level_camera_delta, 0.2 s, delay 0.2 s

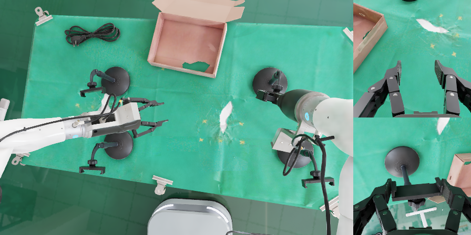R 133 775 107, -13 96 25, -96 -18 21, 75. L -193 835 73, 73 66 18, 24 0 -97, 51. Camera 969, -18 98 7, 98 18 0

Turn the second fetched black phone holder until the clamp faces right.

R500484498500500500481 L500500500500500500499
